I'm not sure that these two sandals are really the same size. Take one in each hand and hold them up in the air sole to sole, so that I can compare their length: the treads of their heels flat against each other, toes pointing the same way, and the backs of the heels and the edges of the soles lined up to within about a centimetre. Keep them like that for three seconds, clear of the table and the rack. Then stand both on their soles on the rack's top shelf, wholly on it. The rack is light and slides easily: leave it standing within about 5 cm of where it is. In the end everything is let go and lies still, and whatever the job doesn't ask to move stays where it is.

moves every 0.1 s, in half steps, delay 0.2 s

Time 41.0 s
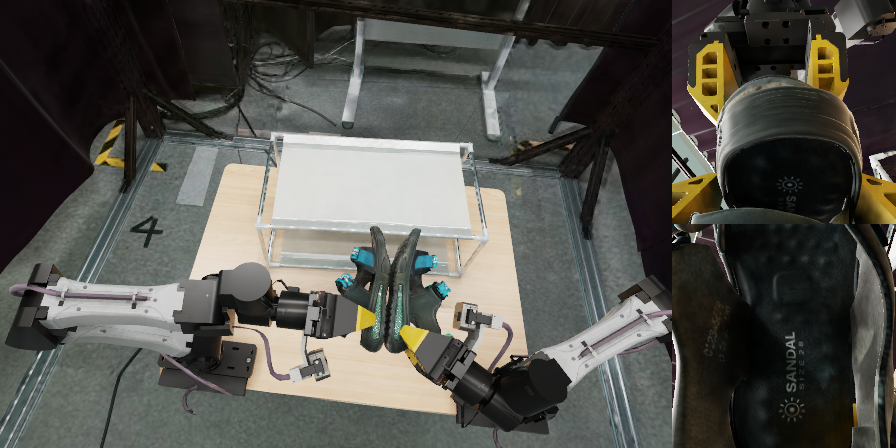C558 R532648297420484557504594533058 L521652301599503490501593536064

L498486500
L498488500
L498488500
L498488500
L498490500
L498490500
L498490500
L498490500
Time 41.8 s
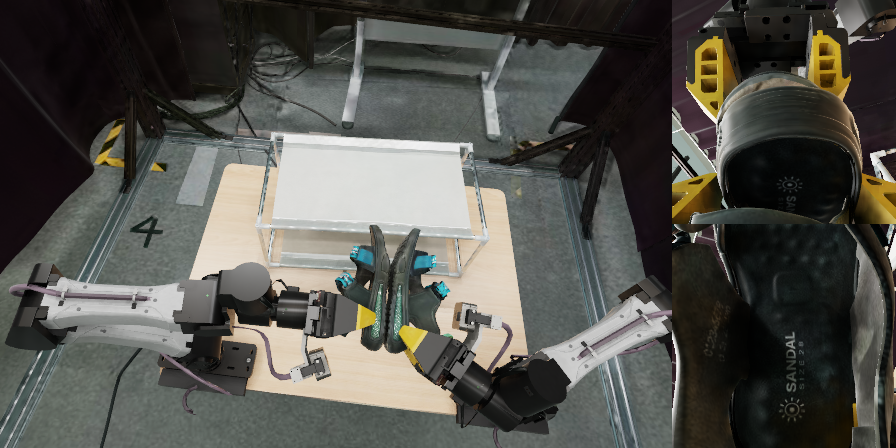C558 R532648297420484557504594533058 L521651301600503491501593536064

L498490500
L498492500
L498492500
L498494500
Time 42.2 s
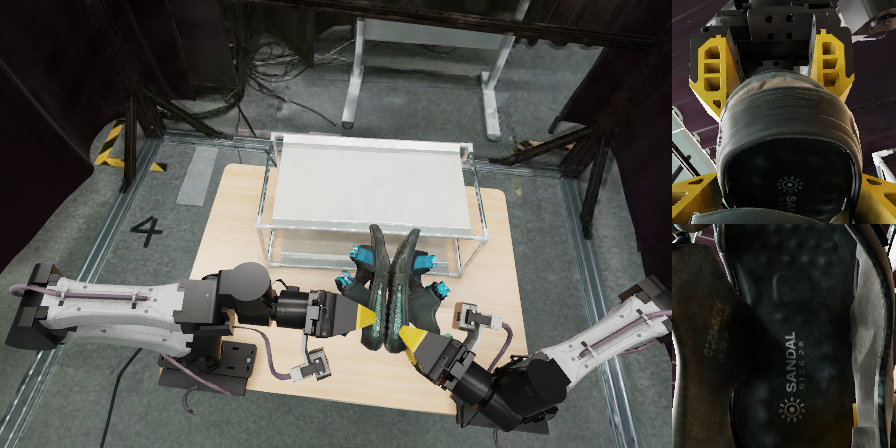C558 R532648297420484557505594533058 L521651301600502491502593536064

L498494500
L498496500
L498496500
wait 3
R504494500494498502490 L502502498500502504490
R508490497490496505490 L506508496500502506490
R508492497491496507490 L506510496500502506490
R506496500493498507490 L504510496
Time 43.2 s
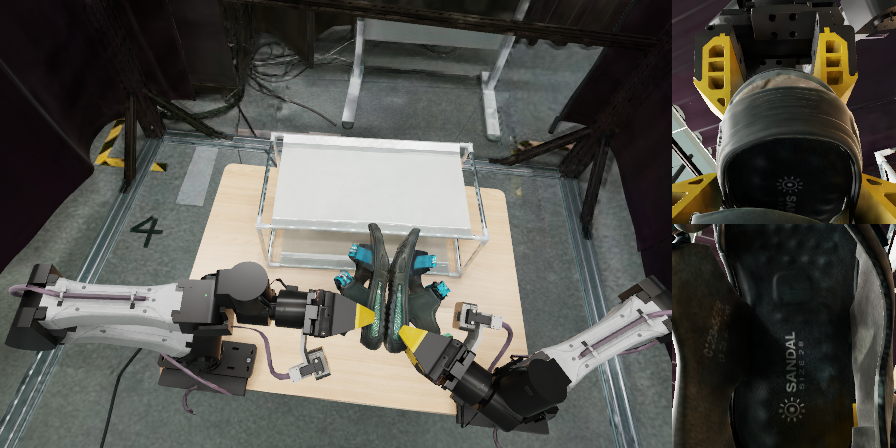C558 R532647297420484557505594533058 L521650301600501491502593536064

L502508496
R500508500500500500490 L500502498498502500490
R496512500504502496490 L496496500500500498490
R494514498504502494490
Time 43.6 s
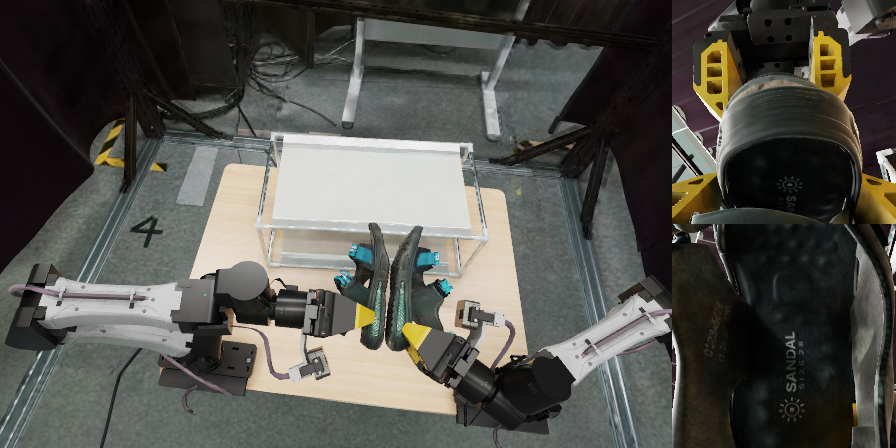C558 R532646298420483557502595531058 L521650301600501491502593536064

R496516496504500494490
R500512500
R500510500
R500510500
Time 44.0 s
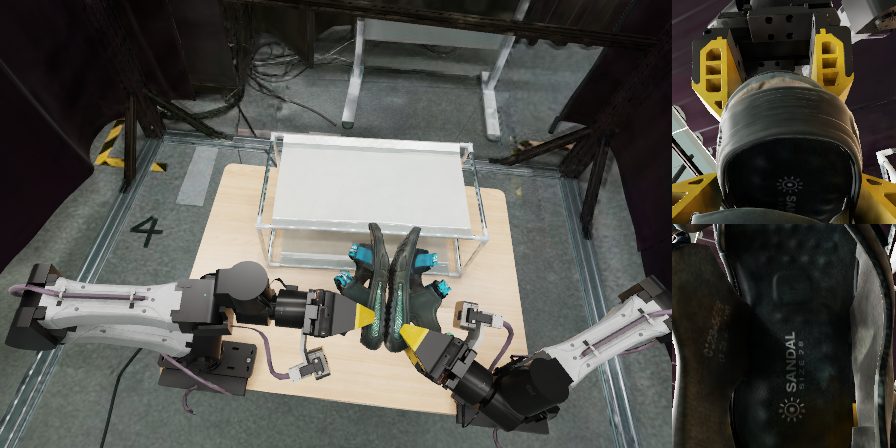C558 R532647297420483557503595532058 L521650301600501491502593536064

R500510500
R500510500
R500510500
R500510500
R500510500
R500510500
R500510500
R502508500
R502506500
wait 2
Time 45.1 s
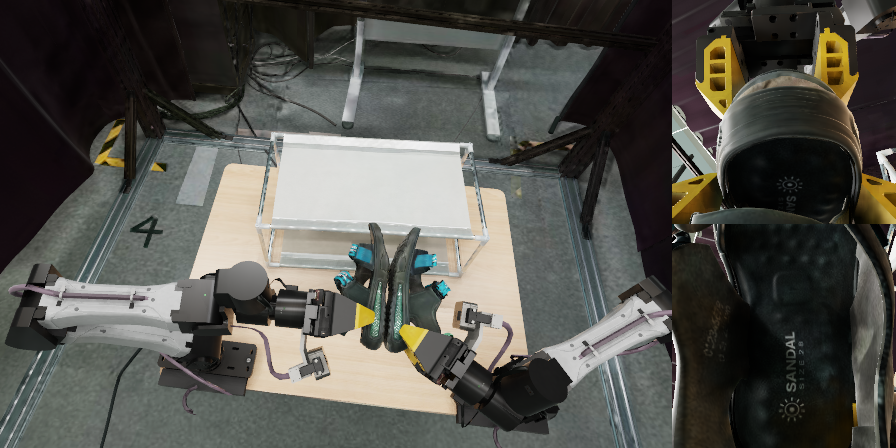C558 R532647297420484557504595532058 L521650301600501491502593536064

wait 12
R502496500498500502490 L504508498498500502490
R504494500496500504490 L506514498498502504490
R506492500494500504490 L506516498
R504492500 L504514498
R504494500 L502512498
R500498498498500500490 L500506500
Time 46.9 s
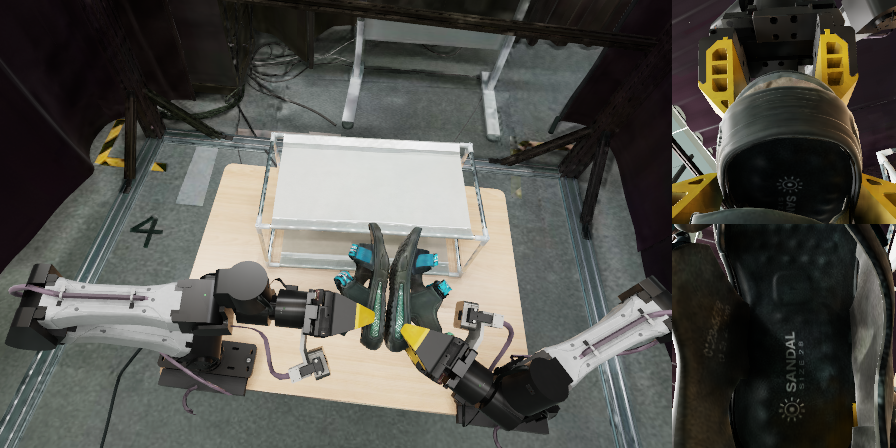C558 R532647298420484557503595532058 L521650301600501491502593536064

R498500500502500498490 L498500500500498500490
R496502500 L498498500
hold
R496498498
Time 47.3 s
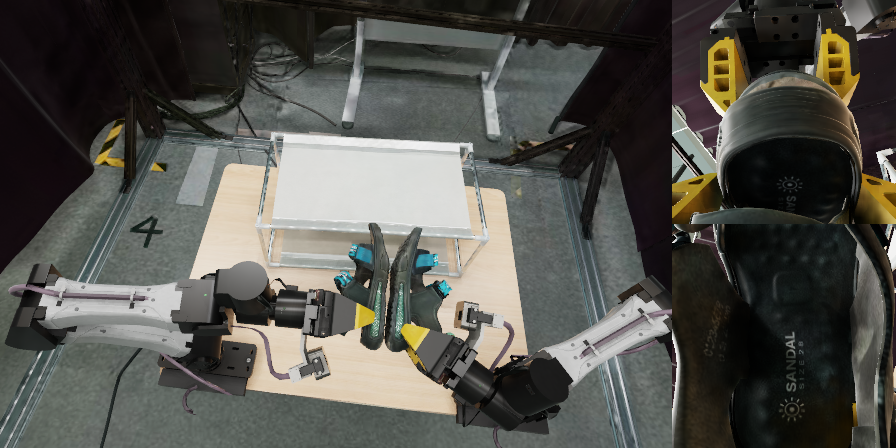C558 R532648298420484558504595532058 L521650301600501491502593536064

R496498496
R496498496
R496498496
R496498496
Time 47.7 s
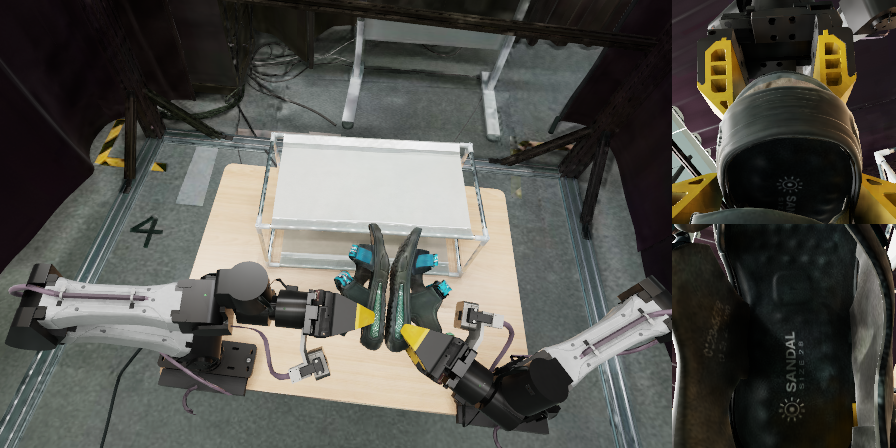C558 R532648298420484558504595532058 L521650301600502491502593536064

R496498496
R498498498
R498496498
R500496498 L500496500
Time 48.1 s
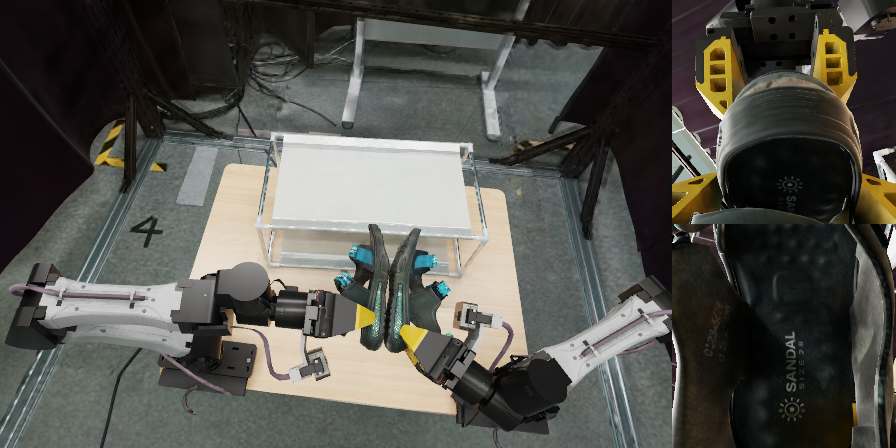C558 R532648297420485557505595532058 L521650301600502491501593536064

R500496498 L500496500
R500496498 L500496500
R500496500 L500496500
R500494500 L500498500
R500492498 L500500500
R500492498
R500492500
R500492500
R500492500
R500492498
R500492498
R500492500
R500492500
R500492500
R500492500
R500492498
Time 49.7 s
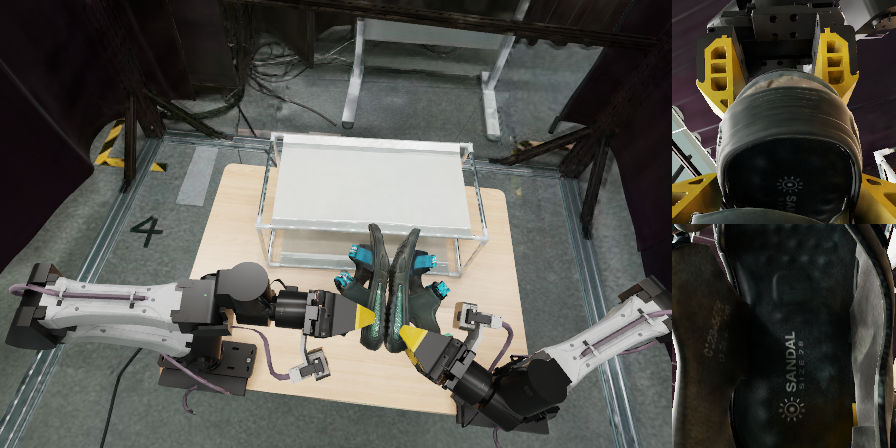C558 R532648297419485557505594532058 L521650301600502491502593536063

R500492500
R500492500
R500488498 L500506500
R500486500 L500510502
R500486500 L500510500
R500484500 L500512500
R500484500 L500510502
R500484500 L500510502
R500482500 L500508502
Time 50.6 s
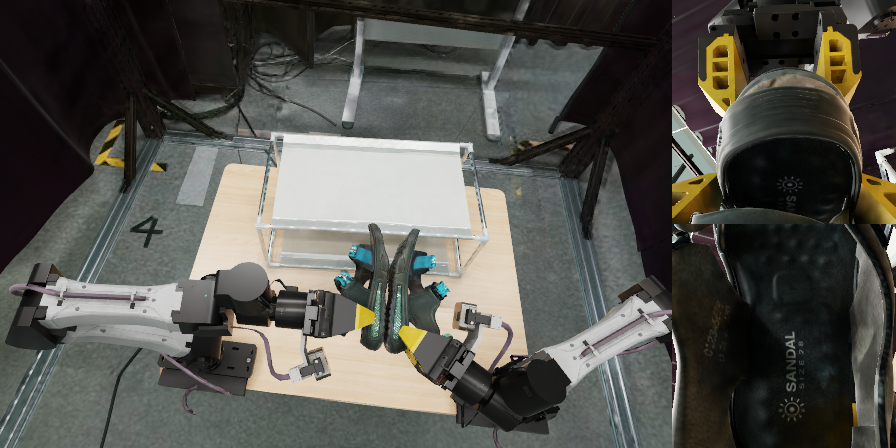C558 R532649297419485557506594533058 L521650301600501491502593536063

R500482500 L500508500
R500482500 L500508500
R500482500 L500508502
R500482500 L500508502
R500482500 L500508502
R502486500 L500508502
R502492500 L500508502
R502494500 L500508502
R502494502 L500508500
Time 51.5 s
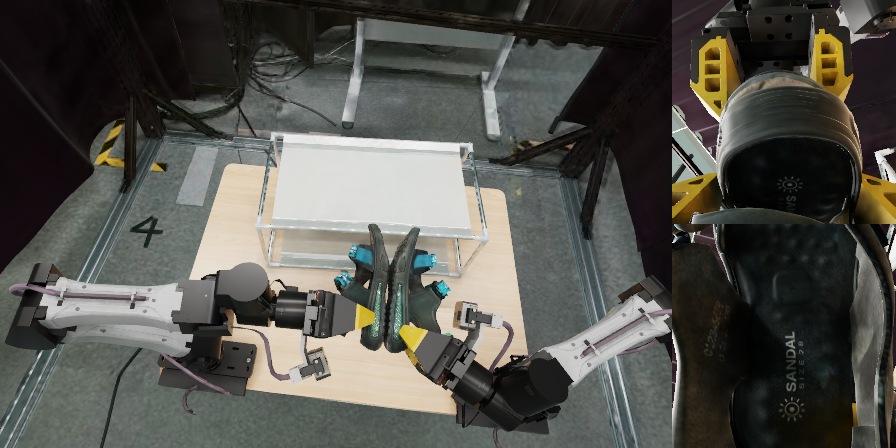C558 R532647297419484557505594533058 L521650301600501491502593536063

R502494502 L500506500
R500494500 L500504500
R500494500
R500496500
R500496500
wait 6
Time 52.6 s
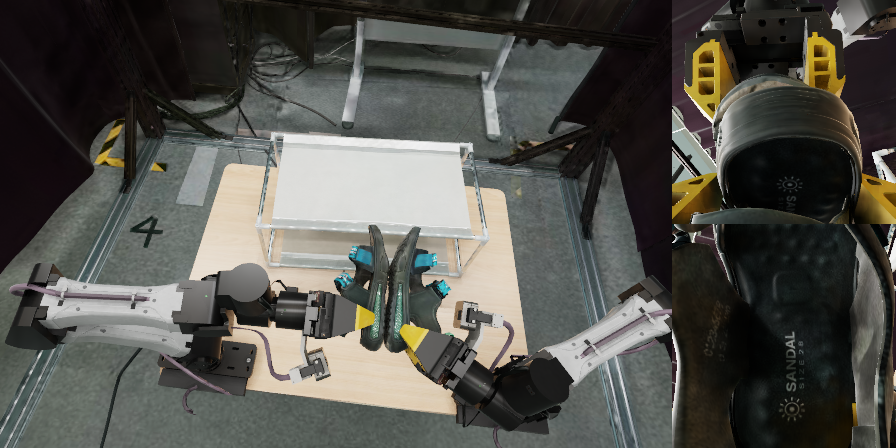C558 R532647297419484557504595532058 L521651301600502491502593536063

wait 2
R494500500 L506500500
R488500503500502500490 L512500499500500498490
R488500503 L514498499
R494500502 L510502499
R494502498 L510506497
